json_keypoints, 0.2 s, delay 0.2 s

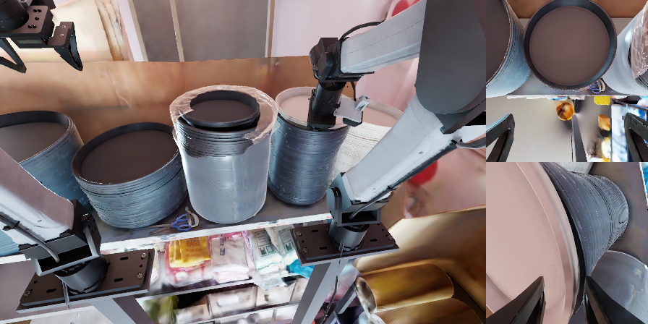R 302 -304 388, 51 -24 -82, -76 31 -57, 36. L 271 300 583, 48 2 -88, 1 -100 -2, 98. Camera -230 1 697, 77 -12 -62, -16 -99 0
{"right": {"points": [240.7, -275.2, 487.0, 323.6, -312.5, 404.0, 281.1, -295.4, 372.4]}, "left": {"points": [213.0, 297.6, 688.1, 271.5, 241.0, 582.0, 270.3, 359.1, 584.1]}}

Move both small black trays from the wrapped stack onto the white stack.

{"right": {"points": [209.4, -266.2, 515.2, 284.9, -298.9, 423.5, 238.6, -283.1, 396.7]}, "left": {"points": [213.0, 297.6, 688.2, 271.5, 241.0, 582.1, 270.3, 359.1, 584.1]}}
